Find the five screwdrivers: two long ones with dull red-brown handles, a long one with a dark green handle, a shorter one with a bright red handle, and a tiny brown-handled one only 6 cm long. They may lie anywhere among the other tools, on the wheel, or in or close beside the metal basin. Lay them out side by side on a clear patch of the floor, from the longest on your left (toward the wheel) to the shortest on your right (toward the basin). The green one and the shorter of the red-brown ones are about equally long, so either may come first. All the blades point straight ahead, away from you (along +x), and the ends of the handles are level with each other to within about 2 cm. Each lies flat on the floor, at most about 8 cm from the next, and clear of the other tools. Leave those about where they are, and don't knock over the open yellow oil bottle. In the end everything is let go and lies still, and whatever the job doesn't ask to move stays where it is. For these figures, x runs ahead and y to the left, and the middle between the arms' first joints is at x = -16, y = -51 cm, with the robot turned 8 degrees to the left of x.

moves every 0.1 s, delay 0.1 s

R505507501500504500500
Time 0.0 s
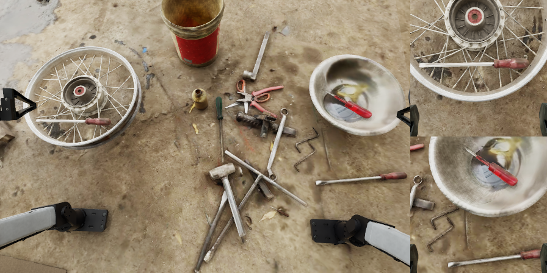C571 R621605300500588548600502495098 L378607312502589546600499498098

R509515501499507500500
R521534496496518500491
R531545491494528500491
R540554484491538501486
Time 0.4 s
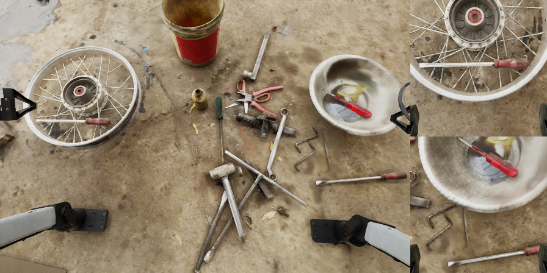C571 R625616298504591541599504483090 L378607312502589546600499498098

R545555482490544502490
R548556479491547504485
R548558477491549505490
R545560475490550508486
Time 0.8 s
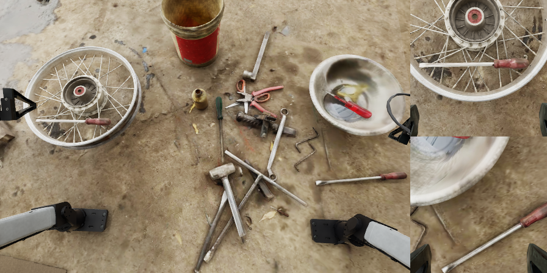C571 R637636290513597523581503442072 L378607312502589546600499498098

R542561473490549509491
R537556470492548511486
R533551467493548511491
R526538471495542511490
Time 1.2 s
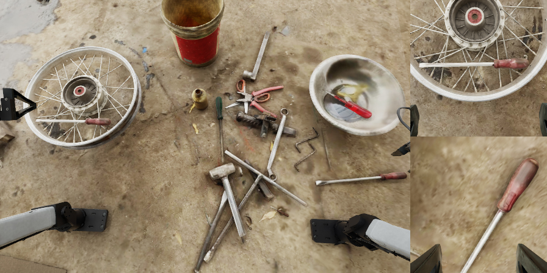C571 R648655279508600504542500409056 L378607312502589546600499498098

R518529475497536510494
R510517484499525508495
R504510489499517506500
R499505494499510505500
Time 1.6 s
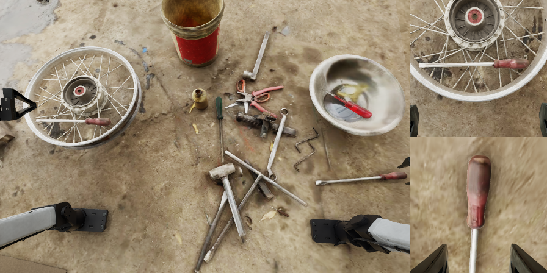C571 R654662273501600501511501401049 L378607312502589546600499498098

R497503497499505504500
R496502498499503503500
R496501498499502502500
R497501497498501502500
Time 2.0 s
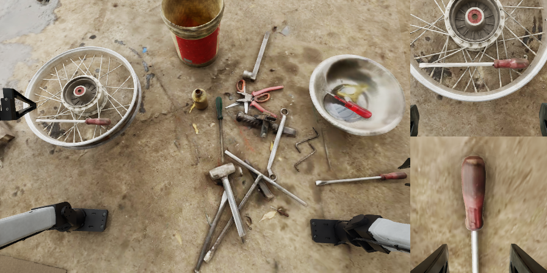C571 R654662273500600501508501400049 L378607312502589546600499498098

R497501497
R497501497
R497501497
R497500498
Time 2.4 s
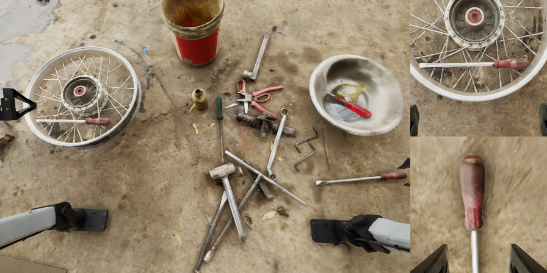C571 R654662273499600501508501400049 L378607312502589546600499498098

R498500498
hold
hold
hold
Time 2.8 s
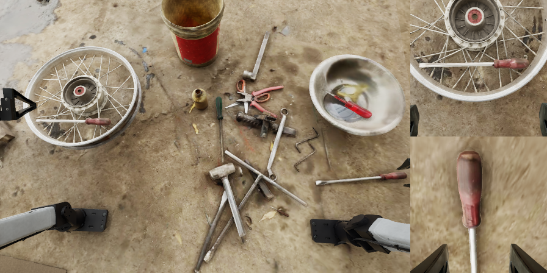C571 R653662272498600500507500400049 L378607312502589546600499498098

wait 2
R503503504501500499500
R505507507
R507515509502500498500
R509521512503499497500
R507525510503499497500
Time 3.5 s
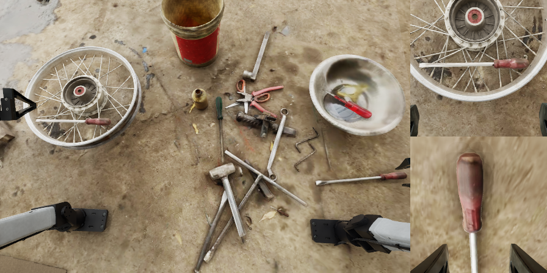C571 R654666274498600499507500400049 L378607312502589546600499498098

R504527508502499498500
R503527506
R503526506502499498500
R502523505
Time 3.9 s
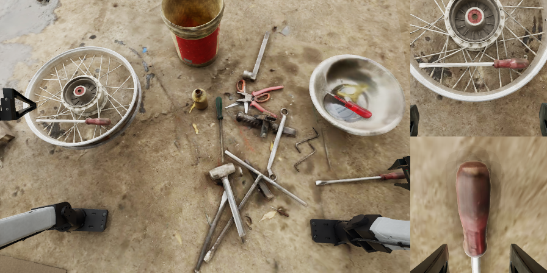C571 R655674274497600499507499400049 L378607312502589546600499498098

R501520504
R500514503502499499500
R500511503
R500507503
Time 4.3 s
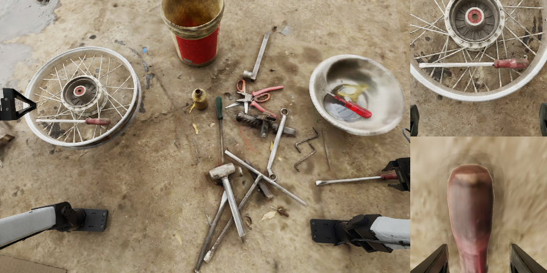C571 R655678274498600499507499400049 L378607312502589546600499498098

R499505502
R499504502
R499503502
R498503501
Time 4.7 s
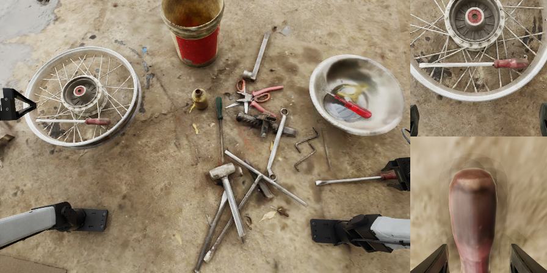C571 R655679274498600500507500400049 L378607312502589546600499498098

R498503501
R498503501
R500501502
hold
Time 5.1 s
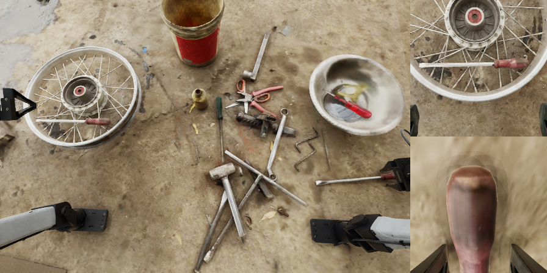C571 R654680274498600500507500400049 L378607312502589546600499498098

hold
hold
hold
hold
R500500500499500500460
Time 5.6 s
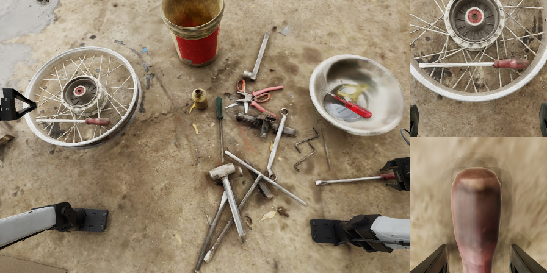C571 R655680274498600501508501400049 L378607312502589546600499498098

R499500500499500500460
R496491496497500502470
R492483492496500504478
R490460493496500504478
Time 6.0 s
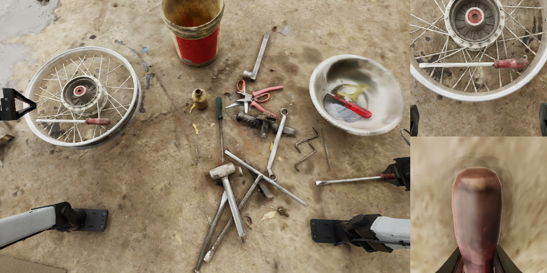C571 R653679274496600499508499400023 L378607312502589546600499498098

R493439497497499503478
R489420513499493500490
R481412525499487500490
R464422542499477500490
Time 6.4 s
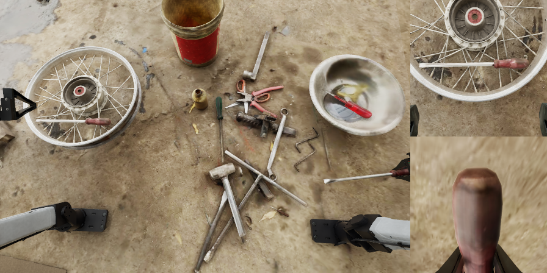C571 R653660280497600499516500401023 L378607312502589546600499498098

R452435551498472501490
R440460553497469501490
R436480552496470501490
R430493543496471501490
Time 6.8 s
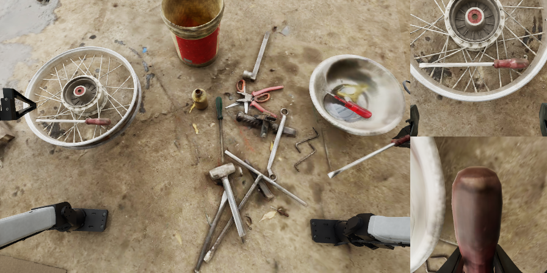C571 R636644301499600501550502413023 L378607312502589546600499498098

R428495540497472500490
R425493533499472500490
R422492529500473500490
R420492520499473499490
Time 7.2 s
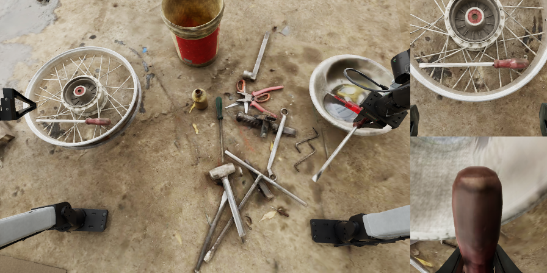C571 R610645314498600498577500437023 L378607312502589546600499498098

R418493514499473499490
R417493505499471499490
R419493498498470498490
R421493490498465496490
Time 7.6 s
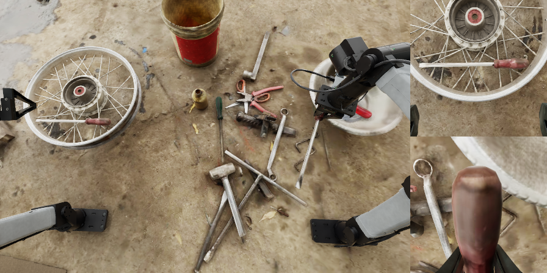C571 R580645318499600497594500466023 L378607312502589546600499498098

R423493486499461494490
R428494481500455492490
R431494479501452491490
R436493477504448490490
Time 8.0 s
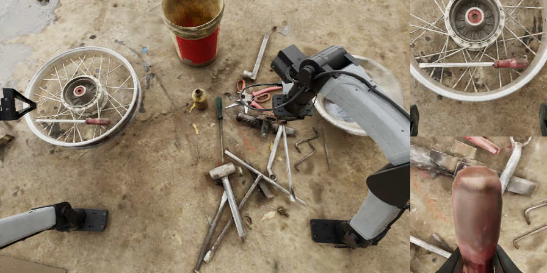C571 R552645313504600499599496512023 L378607312502589546600499498098

R439493477506445490490
R445493472508442490490
R449493469510440490490
R455493464513439490490
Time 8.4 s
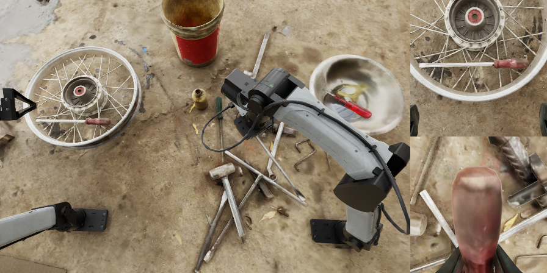C571 R530645303509599508575488565023 L378607312502589546600499498098

R455492463515438493490
R456491461517437496490
R454479461519437501490
R448469465521437507490
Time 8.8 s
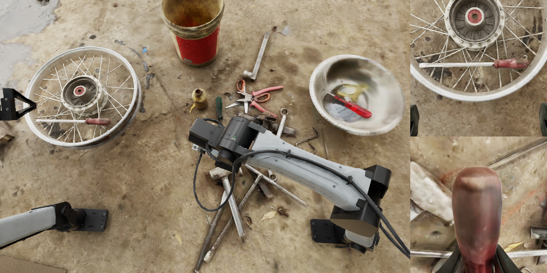C571 R517651286509597521518478596023 L378607312502589546600499498098

R442466467521436510490
R435469473520437512490
R429473477520438512490
R420475485519439515490
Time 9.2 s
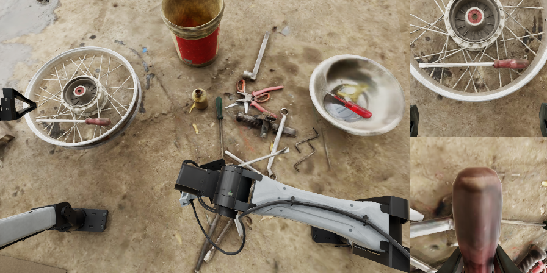C571 R499649273486594531458466584023 L378607312502589546600499498098

R413477488518439517490
R409497491515441518490
R406517493513443518490
R420538493509452515490
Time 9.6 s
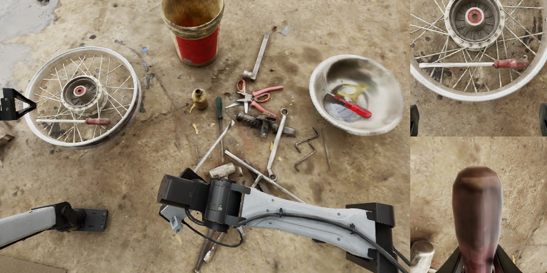C571 R476652270459588524425453545023 L378607312502589546600499498098

R433546494506461514490
R442540498504475512490
R445533505503485511490
R450518510503492511490
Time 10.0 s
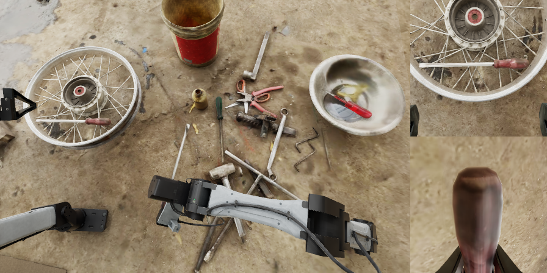C571 R461676266454588511414453520023 L378607312502589546600499498098

R456507510502496512490
R469493509502498511490
R500500500500500500490
R500500500
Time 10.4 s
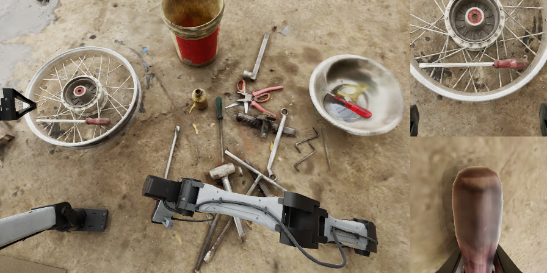C571 R455680267450586511416449517023 L378607312502589546600499498098

R507501499
R506501499
R506501499
R506501499
R506501499
R506501499
R506501499
R505500499
R504494500
R504489500
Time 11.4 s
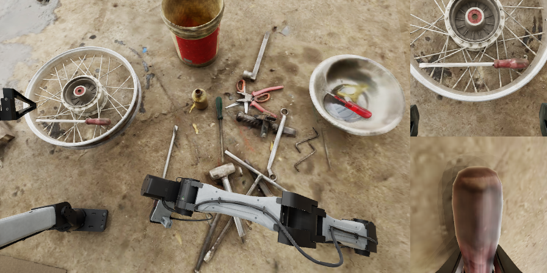C571 R455680267450586511416449517023 L378607312502589546600499498098

R498486503500500501490
R490483505501499504490
R482484509501499507490
R475486512501499509490
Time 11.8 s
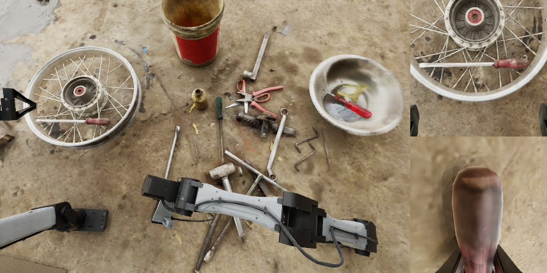C571 R457680267455589510413454518023 L378607312502589546600499498098

R471489513502499511490
R474495510502499511490
R480498509501499509490
R480497509501499510490
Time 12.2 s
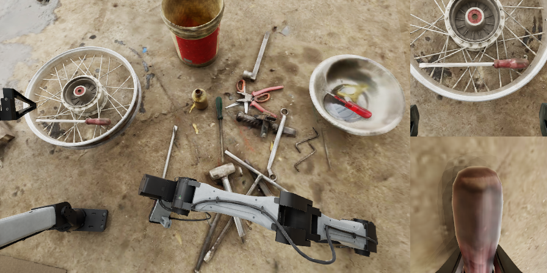C571 R455680267453588510414452517023 L378607312502589546600499498098

R480499509501499510490
R480500509501500510490
R482500509501500509490
R483500509501500508490
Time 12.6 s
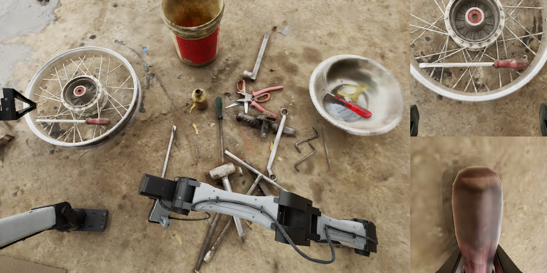C571 R454680267452587509415451517023 L378607312502589546600499498098

R484500508501500508490
R484500508501500508490
R484500508501500508490
R486500507501500507490
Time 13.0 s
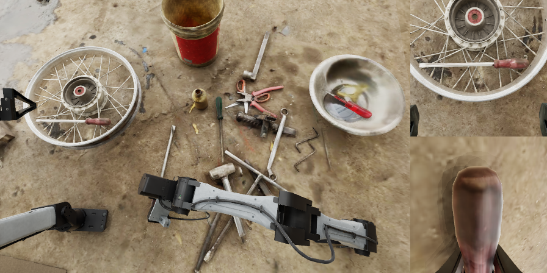C571 R452680268449586510416449516023 L378607312502589546600499498098

R490500506501500505490
R493501504501500503490
R497501502
hold
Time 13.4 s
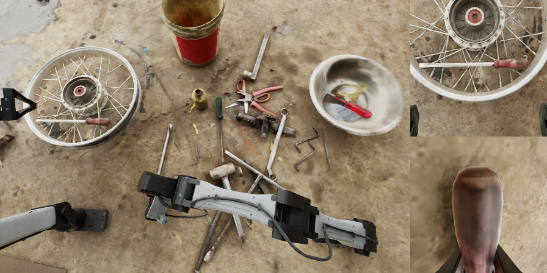C571 R450680269445583510419444516023 L378607312502589546600499498098

hold
hold
hold
R501501500500500499514
R501501500500500499513
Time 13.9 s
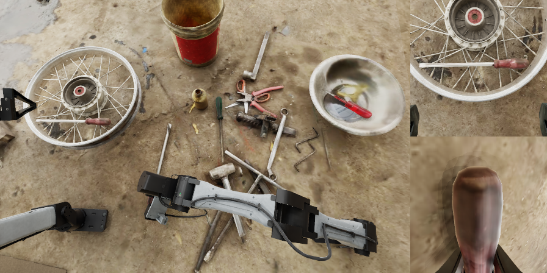C571 R449680269445583510419444516023 L378607312502589546600499498098

R507493499500500499512
R516489497
R531472495499501496500
R544453493499501494500
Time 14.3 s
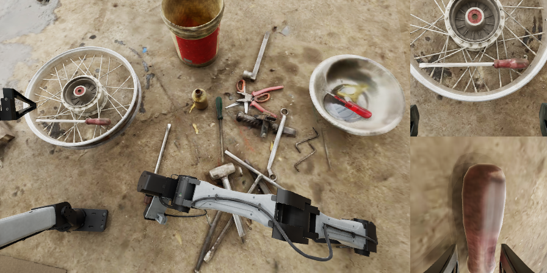C571 R450679269444582511419443515035 L378607312502589546600499498098

R545448502497510492500
R537447512496518493500
R535456528494534493500
R541466539491548492500
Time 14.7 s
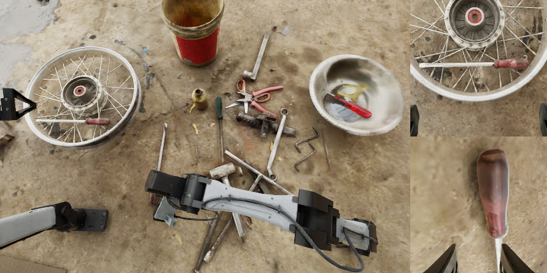C571 R462672271455588513416453527035 L378607312502589546600499498098

R545470547489558494505
R547474550487565496505
R548480550485568500500 L502501501498495500500
R548487549483569503500 L503502502497490500500
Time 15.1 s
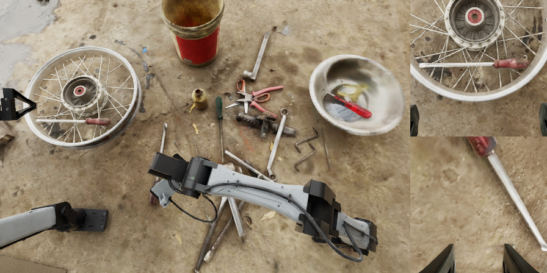C571 R474664287469592525444461573039 L378607312502589546600499499098

R549495547482570505500 L507515506493476499489
R547496546481570508500 L510527509489464499489
R543493545483571512505 L512544511485449497483
R540491544485571516505 L511558511483438495488
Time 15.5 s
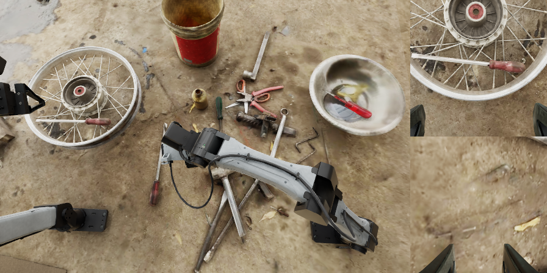C571 R490665303482595526506475597041 L384613314494593537598498521083

R538489544487572518505 L510564511483431493483
R537488543489572520500 L511562510486428492488
R537486543492571521500 L513554511489428490484
R537484543496571523500 L515549510491430489489
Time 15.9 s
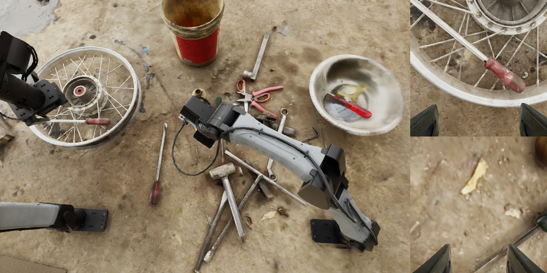C571 R503668317488596526570490571045 L390633318486598511566500575061

R531479538501565522500 L516538508493438488488
R525472535505559521500 L516530504494446488493
R516464528509545517500 L513519499495460490494
R509461520510533514500 L509512496495470493500
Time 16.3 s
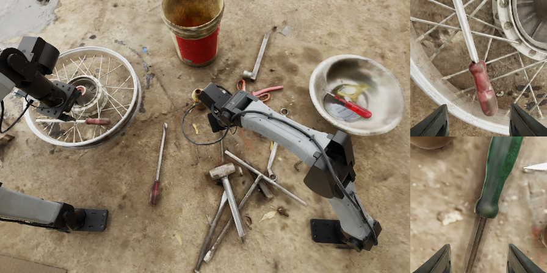C571 R513673327493596529598501520045 L396643322494600503518498598049

R504462512509521510500 L506509494495482496500
R502464508508513507500 L503508493494489498500
R501466506507508505500 L501507492494494500500
R500466504507505505500 L500507491494497500500
